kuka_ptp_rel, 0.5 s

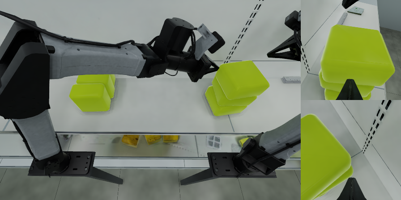R joints -38 100 96 -93 -43 -102, 301 -394 234, 35 60 -72, 88 -48 2, 0. L joints -56 111 81 8 24 -1, 256 -202 217, 13 -93 -34, -97 -19 17, 0. Camera -83 -3 565, 53 1 -85, 1 -100 -1

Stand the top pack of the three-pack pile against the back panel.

R: PTP_REL {A1 0.03, A2 -0.21, A3 -0.21, A4 0.08, A5 -0.04, A6 0.00}
L: PTP_REL {A1 0.03, A2 -0.09, A3 -0.16, A4 -0.04, A5 -0.07, A6 -0.03}
